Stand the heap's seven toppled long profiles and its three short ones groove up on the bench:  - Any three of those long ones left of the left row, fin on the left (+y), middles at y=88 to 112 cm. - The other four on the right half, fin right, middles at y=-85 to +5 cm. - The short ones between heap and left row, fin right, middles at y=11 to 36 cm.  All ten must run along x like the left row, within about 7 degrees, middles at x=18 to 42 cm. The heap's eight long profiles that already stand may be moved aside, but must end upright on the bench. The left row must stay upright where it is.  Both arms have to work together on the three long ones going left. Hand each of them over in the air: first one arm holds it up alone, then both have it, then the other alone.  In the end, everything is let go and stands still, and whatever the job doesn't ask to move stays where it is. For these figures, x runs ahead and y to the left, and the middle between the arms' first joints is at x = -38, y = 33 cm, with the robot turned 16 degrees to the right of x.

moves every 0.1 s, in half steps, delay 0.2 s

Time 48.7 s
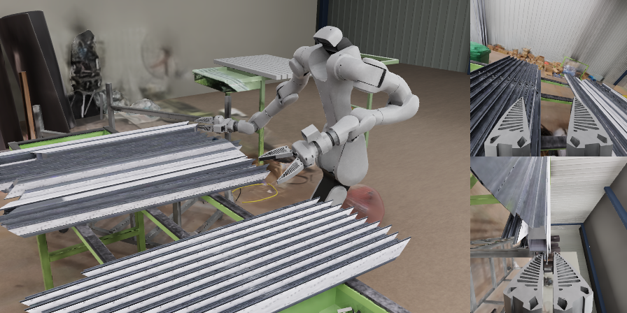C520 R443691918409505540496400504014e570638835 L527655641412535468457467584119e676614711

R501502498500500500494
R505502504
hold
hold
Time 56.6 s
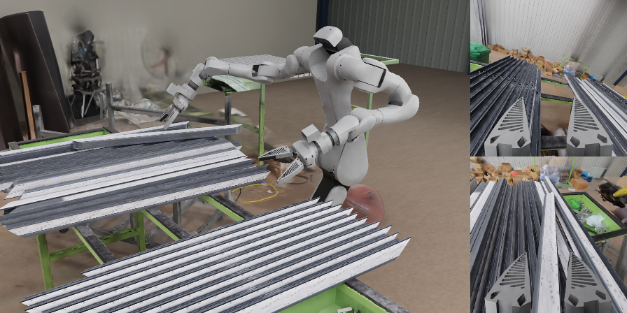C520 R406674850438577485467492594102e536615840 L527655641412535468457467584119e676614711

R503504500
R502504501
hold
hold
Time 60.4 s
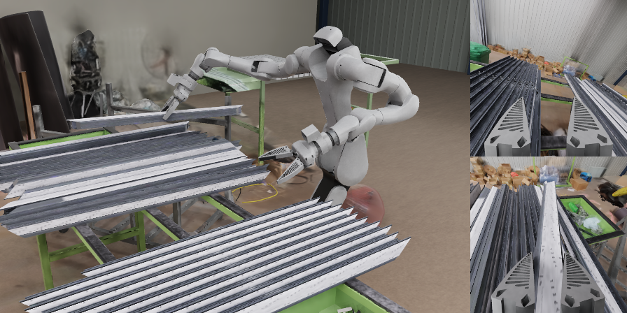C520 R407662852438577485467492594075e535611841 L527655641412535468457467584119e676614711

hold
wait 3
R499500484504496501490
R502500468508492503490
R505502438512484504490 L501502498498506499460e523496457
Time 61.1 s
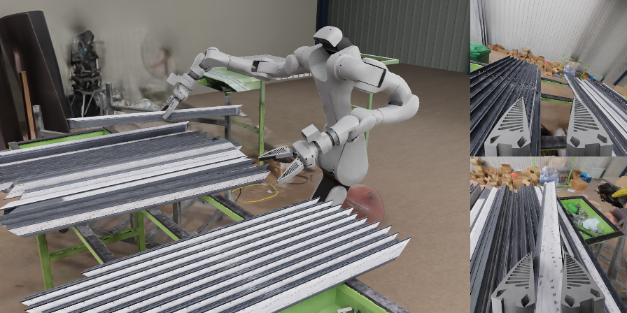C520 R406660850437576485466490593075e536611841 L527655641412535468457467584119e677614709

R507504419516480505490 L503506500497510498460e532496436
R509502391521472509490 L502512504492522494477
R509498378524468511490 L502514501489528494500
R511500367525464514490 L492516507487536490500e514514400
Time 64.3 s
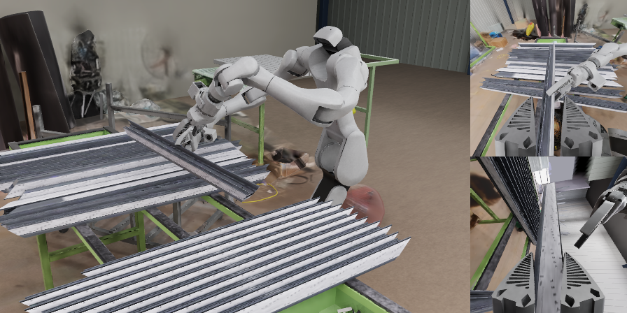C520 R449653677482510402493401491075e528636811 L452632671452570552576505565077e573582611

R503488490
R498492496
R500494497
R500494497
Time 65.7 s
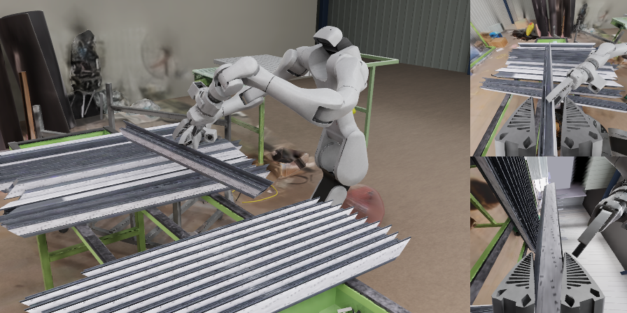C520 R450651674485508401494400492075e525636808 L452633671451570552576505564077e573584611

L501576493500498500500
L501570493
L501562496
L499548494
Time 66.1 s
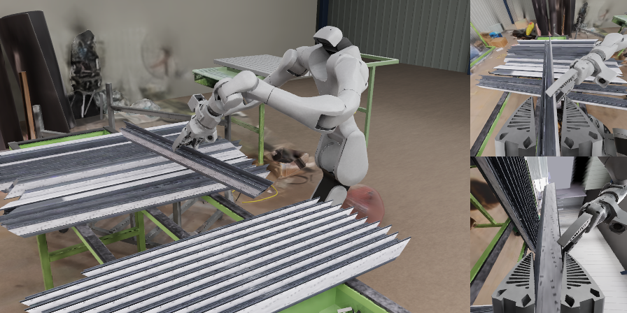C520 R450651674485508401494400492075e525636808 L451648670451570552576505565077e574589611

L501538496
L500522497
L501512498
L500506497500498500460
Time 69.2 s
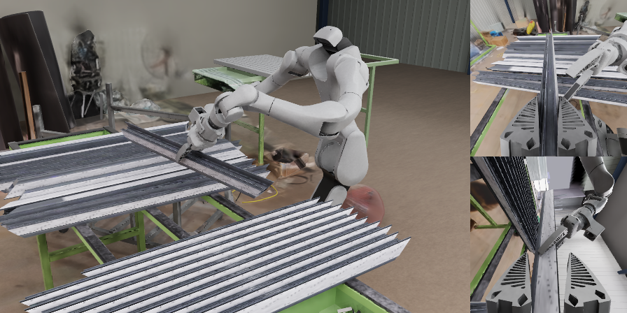C520 R462648684484507401495400494099e534634822 L451655670450570551575506565052e575592611

R495502536506510495474 L476508482499490502490
R466498550509520492488 L457518464496480502490
R453492567511528489500 L446526456496474502490
R446498592514536488500 L434534444496464502490
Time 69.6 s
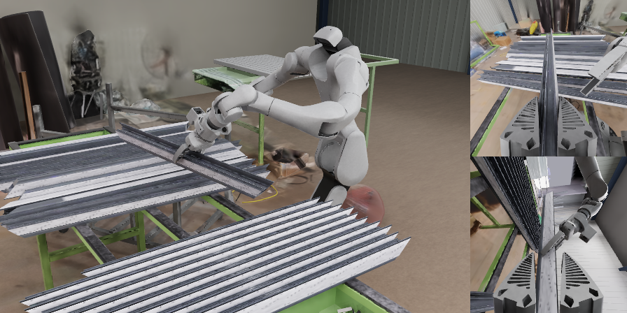C520 R459645693475511404490401491072e540627834 L445656665445570545569508572052e573594613

R444502608515540487500e552438570 L428538437496460502490
R450514618515542484500e559442561 L438544440496458502490
R463532620510540480500 L446542446496458502490
R471544622507540481500 L458544453497460500490
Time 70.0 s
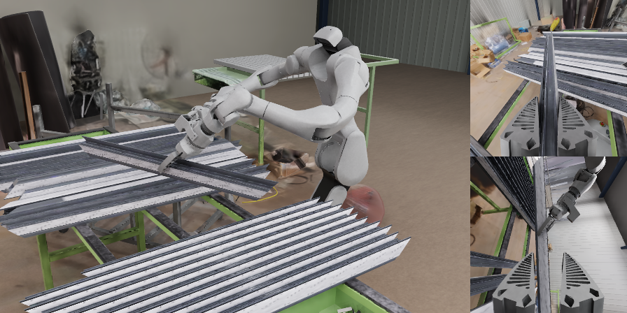C520 R444638715449519416482402489072e549618845 L431661650432569524545514588052e569601617

R473546623506540479500e589522516 L465544458498460499490
R479552628502540478500e597548502 L475542460496460499490
R471530632497540485500 L483544467496460499490
R474528632497540485500 L496544469496458499490
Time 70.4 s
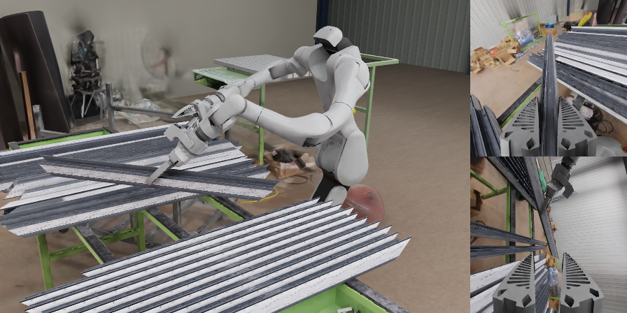C520 R438641736433526431471405492072e561616849 L424666640428569503520517597052e565610624

R477528631495538486500 L505542474497458498490
R481528632494538488500 L521542483498460496490
R482530635493536487500 L528540486497460498490
R486530633493534487500 L543538490497460498490
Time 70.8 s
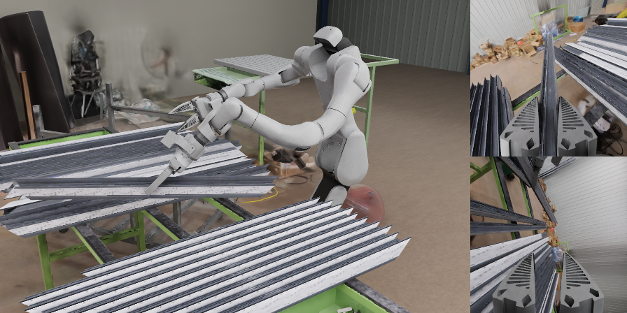C520 R431644765418531452462408506072e576621849 L425673630431568476486521597052e561623639

R489532633491534485500 L552536498498460499490e504556579
R491534632491534485500 L570532501498460499490e514556584
R491532632490534487500 L578528500498460499490
R494534632488532486500 L574532506498468499490
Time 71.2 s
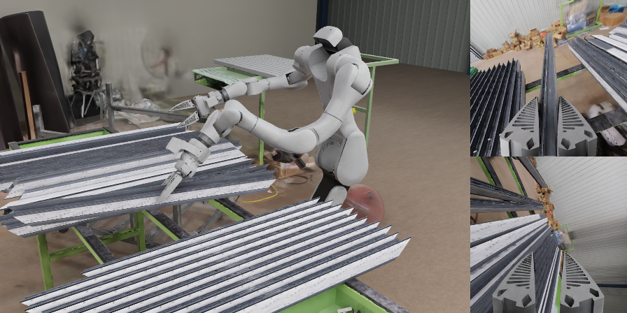C520 R428648791411535471458412520072e584624847 L437678625443568454458524588052e562634654

R496536633488532486500 L562538515501476498490
R499538633488530486500 L534534508500486500490
R500536631485530486500 L511530506
R500534631485530486500 L500518503e505506516
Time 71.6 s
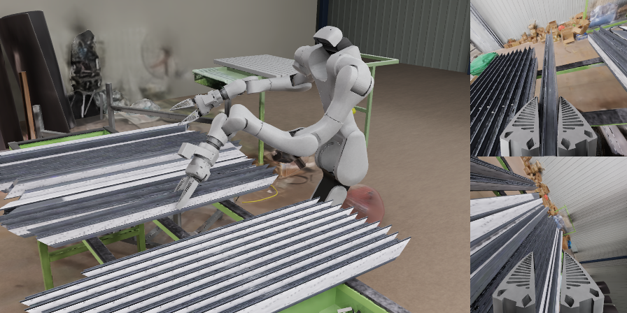C520 R427654814410541485456417534072e587626845 L447684626450569447446524581052e565640664

R501534630485528486500 L501508498e501504518
R503534631485528486500 L499502504
R504534629485528486500 L498500506
R505536628485526486500
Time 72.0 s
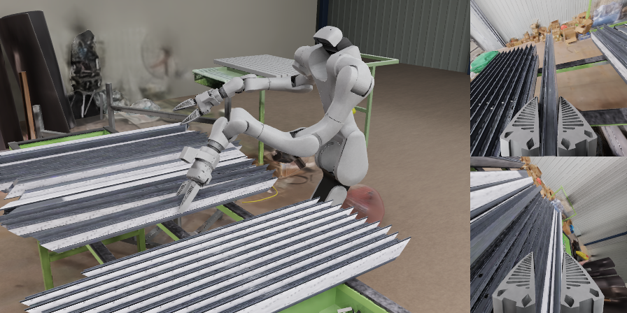C520 R428662844413550500457426552072e586627844 L447686626450568446446524581052e567641667

R505536628487526485500
R506536626487524485500
R505534625484524485500
R506534623484524485500
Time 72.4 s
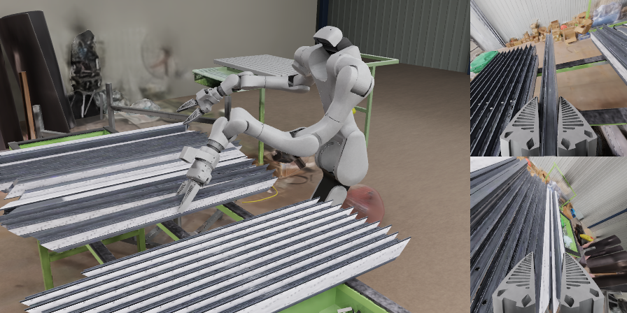C520 R429668866419559509460435564072e581627845 L447686626451568446446524580052e566641667

R506532623485524483500
R507534625485522483500
R507532625487522485500
R504526606487518487500
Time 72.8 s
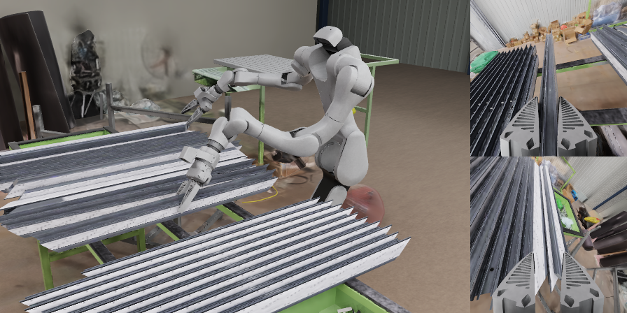C520 R432677892429569515464447577072e570624846 L447686626450568446446524580052e566641667

R503524588489514489500
R500512563492510491500 Le499502512
R495504542494508495500 Le499502512
R491498518 L502504504
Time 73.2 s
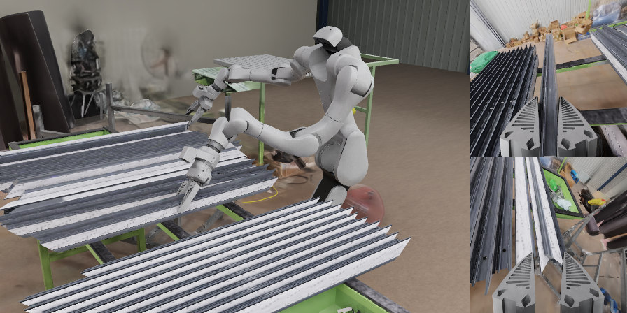C520 R435683911438577517469456584072e559619847 L447686626450568446446525580052e566641668

R493496502
R495498494
R498502493
R499502494
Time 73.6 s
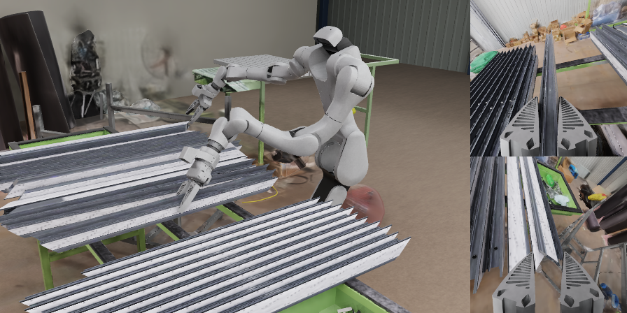C520 R434682914439577517470457585072e554617847 L447686626451568446446524580052e566641669

R498502496
R498502496
hold
hold
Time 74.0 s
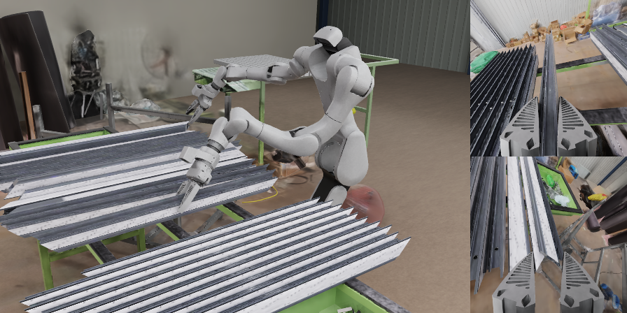C520 R434682914439577517470458586072e553617847 L447686626450568446446524580052e567642669

hold
R489512501 L500526497
R479524504 L498554499
R473520512 L501568498
R470514510 L501566498
R473510509 L500556497499498502490
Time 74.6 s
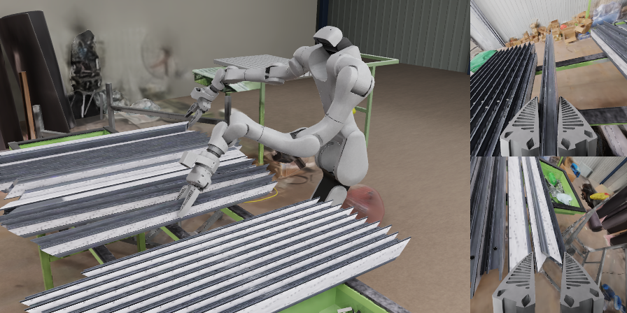C520 R432688913440578516469458585072e549618845 L447694626450568446446524581052e568643668

R473508509 L500548497
R477506510 L498538499
R478504508 L498530499
R484504508 L498516499
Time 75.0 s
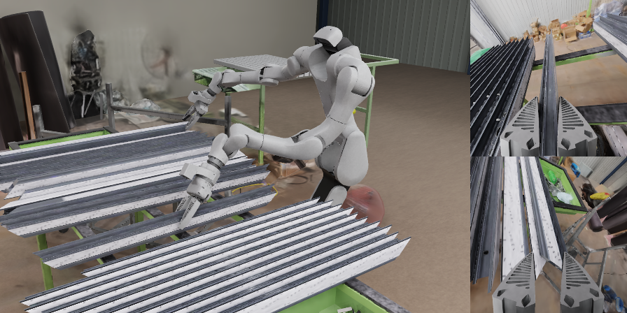C520 R428692914439578516469458586072e542618841 L447703626450568446445524580052e570644667

R486504505 L500506500
R488502503 L500500500500500500514
R490504503 L498500499500500500512
R493504502 L498498499500500500511
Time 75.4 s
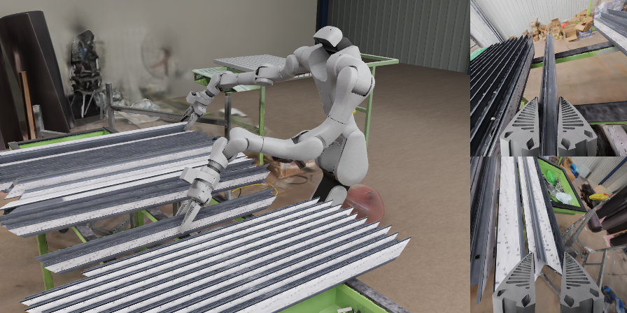C520 R425693915439577516470458585072e535617838 L447705626451568446445524580056e570644667

R496502502
hold
R502504501
R502504501500500497460e489498494 L498490503
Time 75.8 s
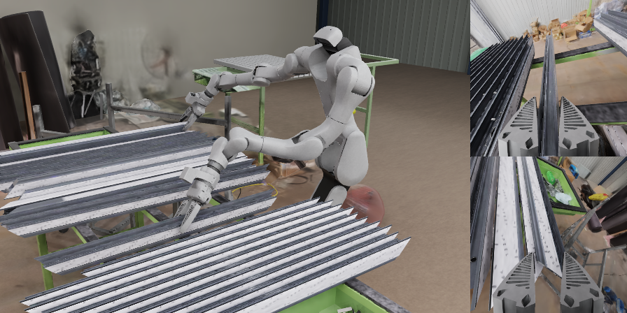C520 R424693916438577516470458586072e532616837 L447705626450568446445524580061e570644667

R502504501500500497460e489498494 L498478506
R495490504499502502460 L493456512
R498494503500502503460 L491444515
R502500504500502500460 L487432520
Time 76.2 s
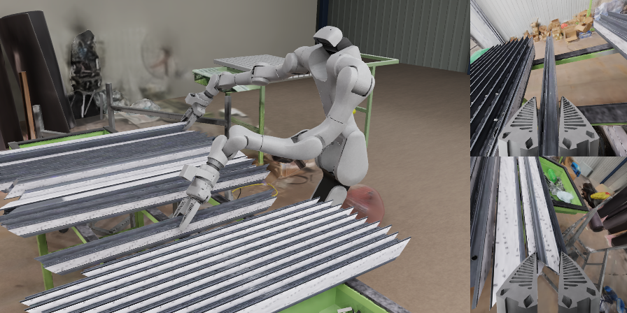C520 R424694915439578516469459586057e531616836 L447701626451568445445524580061e569643668

R506506505e492502494 L487428520
R503492502 L488438519
R501484496 L489450517
R521482496501500498490 L496474512
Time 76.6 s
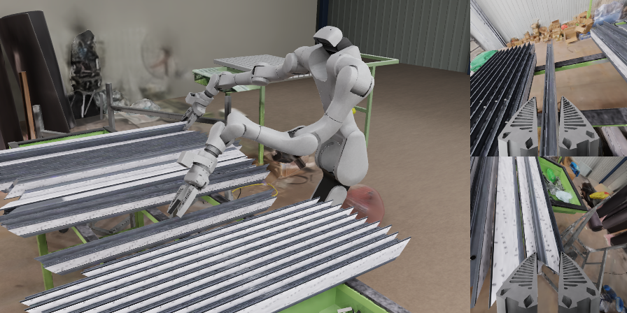C520 R424693915439577516470459586056e535616838 L444687629451568445445524580061e565641670

R537480498504502495490 L497490508
R566500500505504494490 L499500504
R584516499503504492490e602524531 L499502504
R595528498503506492490e600528521 L502504504
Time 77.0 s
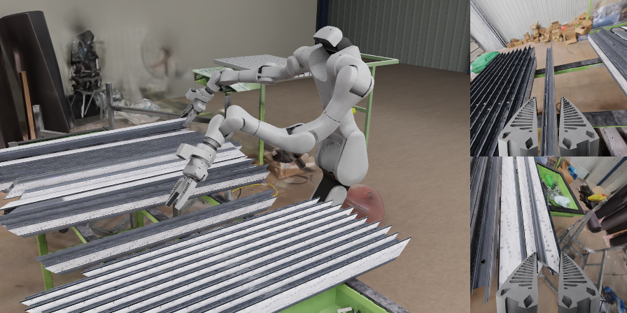C520 R429686913437576517472458586056e548618844 L444684630450567445445524580061e563640671

R592528492502506494490 L502504504
R590524491502504494490 L500504503
R587520492502504494490
R575520497501506496490
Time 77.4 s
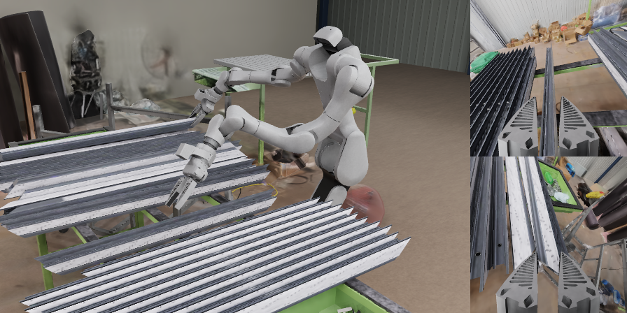C520 R441688911439577519474458587055e563621847 L444684630450568446445524580061e563640671

R566522500501506496490
R548518504
R535512507503502500490
R521504509503502500535
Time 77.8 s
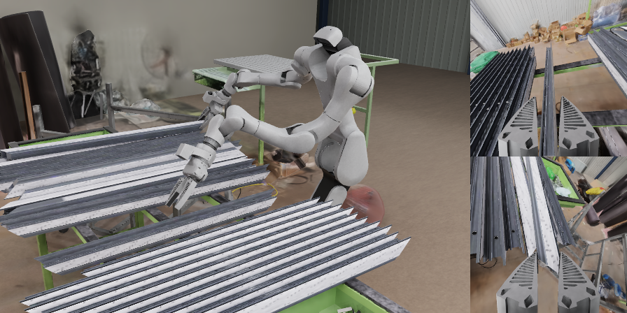C520 R452692909441578520476459588054e574624847 L444685630451568446445524580061e563640671

R511500509503502500535
R505498509503500500532
R507500508501500498507
R508500506
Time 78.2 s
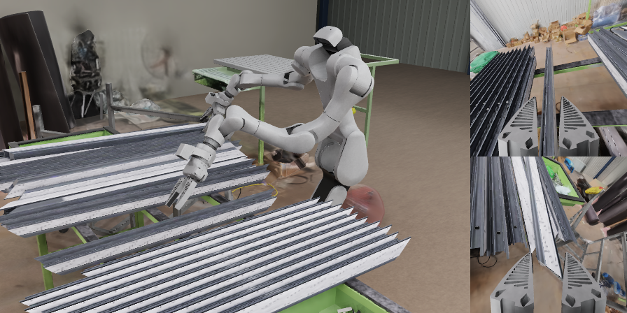C520 R454692909440577521477459588087e576624847 L444685630451568446445524580061e563640671

R506498505
R505500504
R505500504
hold
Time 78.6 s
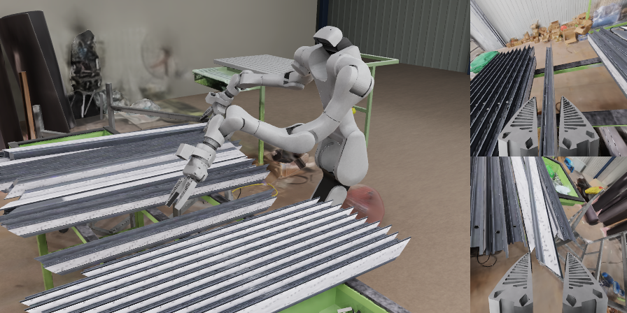C520 R454692910441578521476458588087e576624847 L444685630451568446445524580061e563640671

hold
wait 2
R498502499492498501500
R496504499483496499500
R490500497479494501500
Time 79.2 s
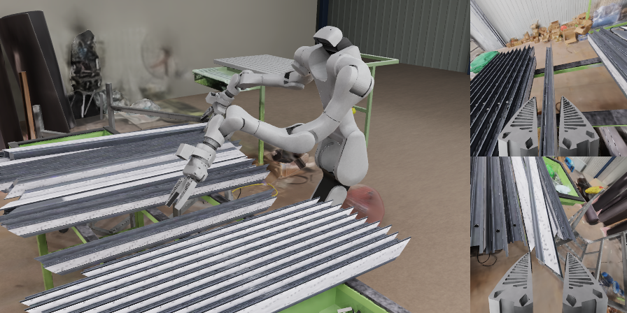C520 R456693910441579518475462589087e574623847 L444685630451568446445524580061e563640671

R484494495480494503500
R485494496482496504500
R484496495483496502500
R486500492486496502500
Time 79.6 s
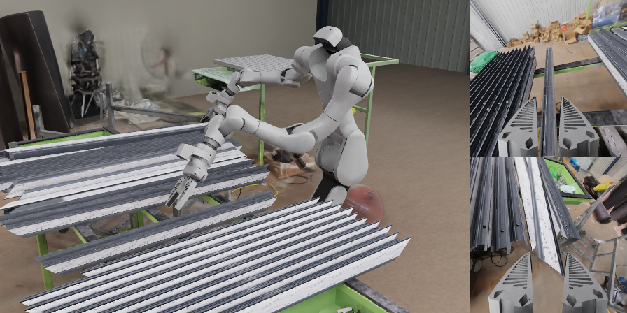C520 R455693911441580507473472592087e569621848 L444685630451568446445524580061e563640671

R485496493488496503500
R488498493488496503500
R488496493489496501500
R486494495490498503500
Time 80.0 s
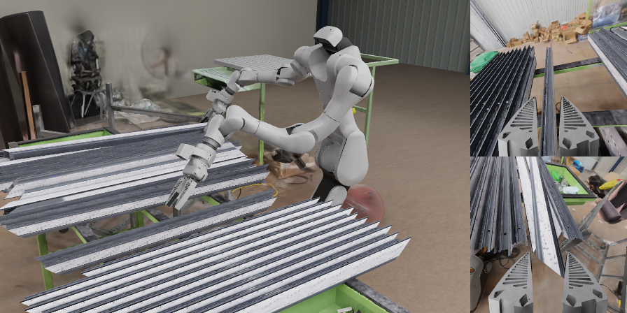C520 R455694910441581497470482594087e561619848 L444685630451568446445524580061e563640671

R486492495490498503500
R488494493492498501500
R484492495493498502500
R485492496495498504500
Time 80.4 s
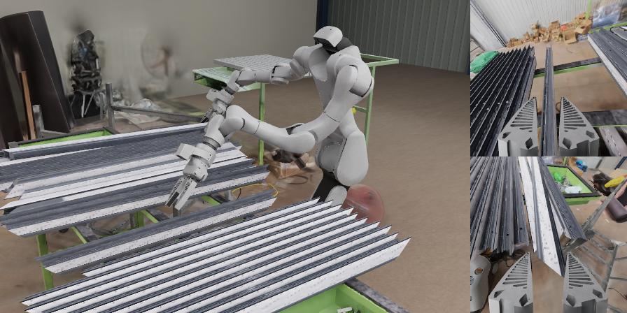C520 R455695910442581492469487594087e555617847 L444685630451568446445524580061e563640671

R487492497
R490494497498498503500
R495498496
R491494498
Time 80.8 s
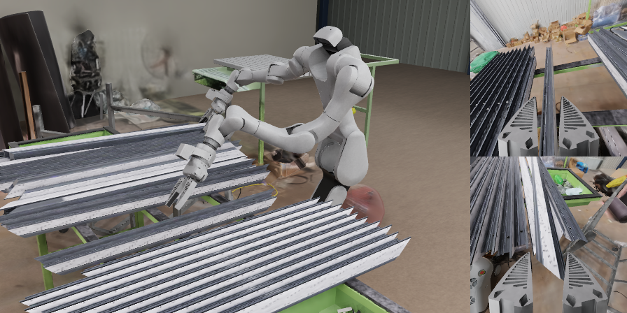C520 R453694910441580489468489594087e549616846 L444685630451568446445524580061e563640671

R497498498
R498500499498500499460
R498502499498500499460
R497498500499500502460
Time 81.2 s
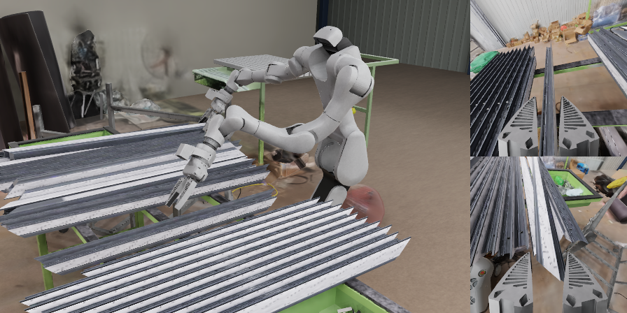C520 R453694909441580489468490594061e547615845 L444685630451568446445524580061e563640671

R500498500499500502460e503498502
R500500500500500500460
R502500507501500498460
R503488500
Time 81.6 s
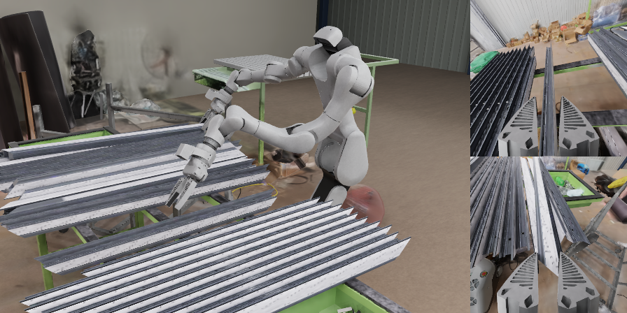C520 R453694909440580488468490594052e548615846 L444685630451568446445524580061e563640671

R501472493501502498490e553496523
R511454489502502494490e582486535
R527452485504502488490
R548442477504502485490
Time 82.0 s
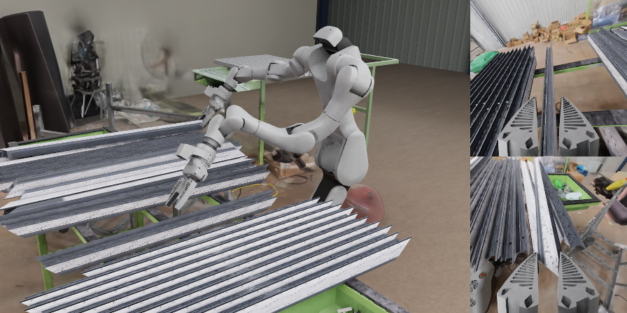C520 R451686908440579489469489594052e554613849 L444685630451568446445524580061e563640671

R564438466504504485490
R586448460502506484490
R595456459502506484490
R601466451501506486490
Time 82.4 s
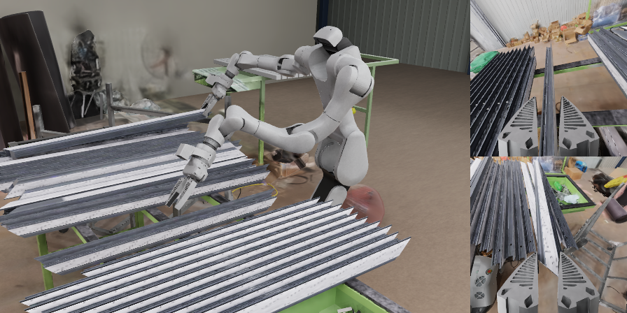C520 R461666903444583495471487595052e573608855 L444685630451568446445524580061e563640671

R603474445500506487490
R606492438497506490490e602486498
R607504433496506492490e607492489
R614514431496508492490
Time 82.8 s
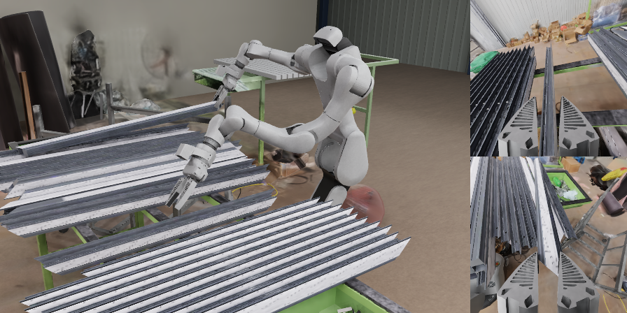C520 R479657894447585499476486596051e591606855 L444685630451568446445524580061e563640671

R611514429495508494490
R597534433492506497490
R585554439490506500490
R558576448485504503490
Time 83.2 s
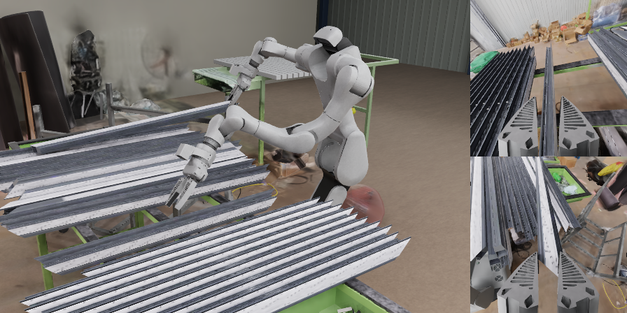C520 R497657885449586503481485597051e606608850 L444685630451568446445524580061e563640671

R534588456481502505490e551532451
R518590463482500507490e539528457
R518592466482500507490
R516582467484500505490
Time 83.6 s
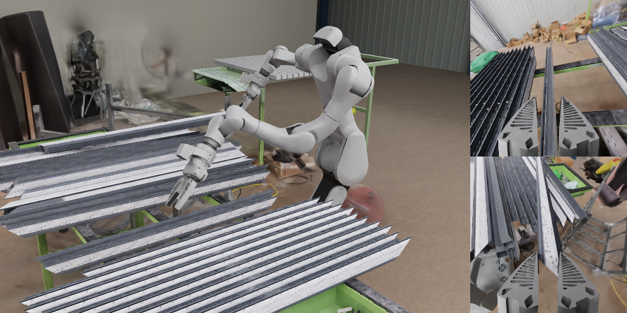C520 R506672880445584498484492598050e618615840 L444685630451568446445524580061e563640671

R510572470485500506490
R505554474489500504490
R502542474490500503490
R500530477492498501490
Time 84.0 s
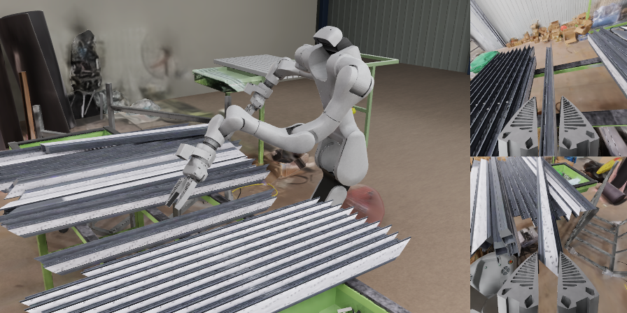C520 R508682879442582494485496599050e622619834 L444685630451568446445524580061e563640671

R499522479493498499490
R497516478493498499490
R497514478493498499490
R497516478493498499490
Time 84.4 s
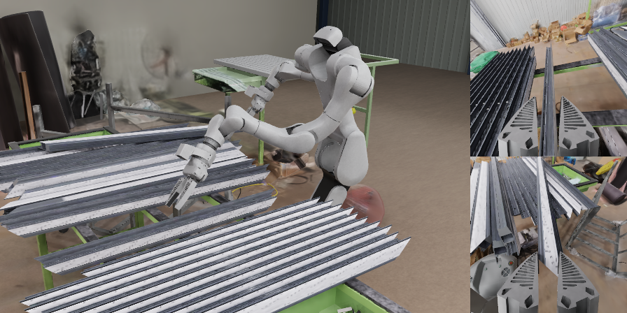C520 R509683879442581494486497599050e622620833 L444685630451568446445524580061e563640671

R497514478493498499490
R496508479
R495504484
R497502490
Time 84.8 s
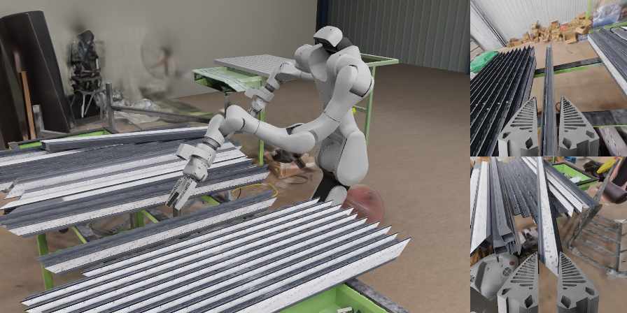C520 R509685877442581492486499599050e622620833 L444685630451568446445524580061e563640671

R498502493
R498500496
hold
hold
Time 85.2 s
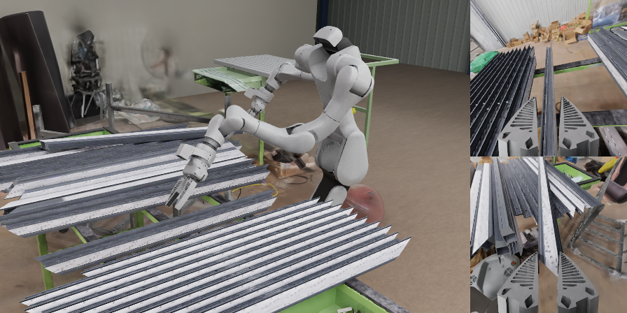C520 R508685876442581491485500599050e622620833 L444685630451568446445524580061e563640671

hold
hold
R500500500500500500524
R500500500500500500524
R500500500500500500523
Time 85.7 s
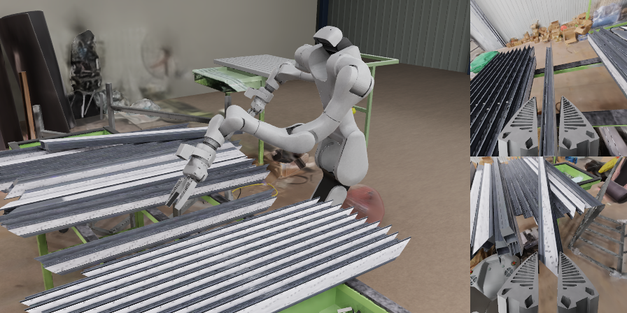C520 R508685876442581491485500599059e622620833 L444685630451568446445524580061e563640671

hold
hold
hold
hold
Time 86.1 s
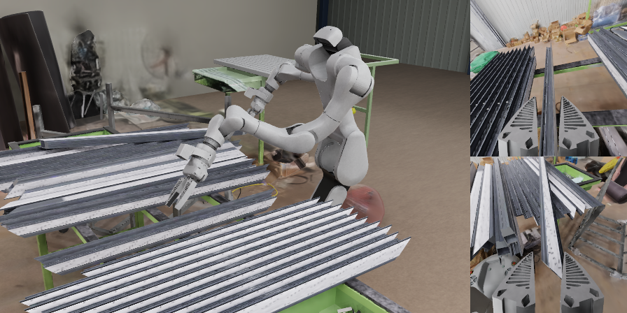C520 R508685876442581491485500599072e623620833 L444685630451568446445524580061e563640671

R509486502
R516470502
R525452507
R529444508
R508462503501500498514
R481484498503500500514
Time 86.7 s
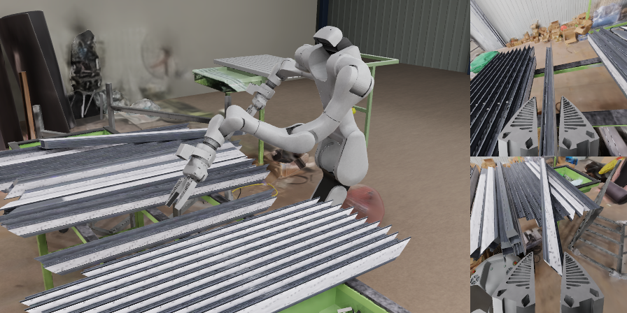C520 R511676876442581491485500599075e623618834 L444685630451568446445524580061e563640671

R445488490502500501508
R421484484500500503500
R396482475501498506500
R381482471501498506500
